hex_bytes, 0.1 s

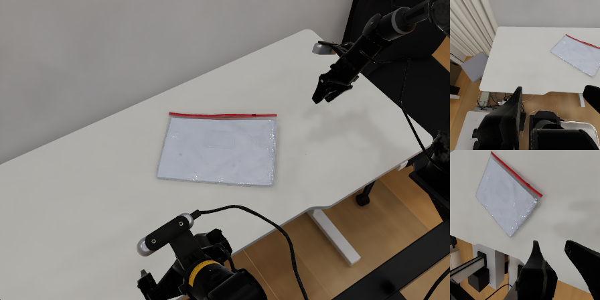R 258 891 814, -47 87 -14, 72 47 51, 47. L -87 716 291, -45 71 55, 80 3 60, 100. Camera 1064, 0 81 58, 100 0 0

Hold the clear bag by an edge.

85082F8928597E184387F800800800800800800000
